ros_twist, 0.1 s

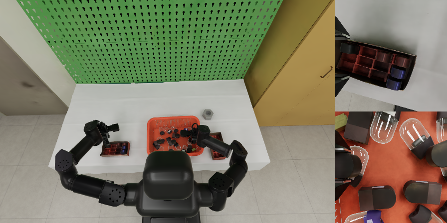R 466 -186 49, 9 13 -99, 100 -1 9, 36. L 407 472 176, -6 -5 -100, -96 -27 7, 53. Camera -89 -21 1403, 53 3 -85, 1 -100 -2

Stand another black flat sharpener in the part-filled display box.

right_twist: {linear: {x: 0.004, y: 0.002, z: 0.022}, angular: {x: 0.00, y: 0.00, z: 0.00}}
right_gripper: {position: 0.000}
left_twist: {linear: {x: 0.001, y: -0.112, z: 0.035}, angular: {x: -0.02, y: -0.01, z: 0.11}}
left_gripper: {position: 0.055}
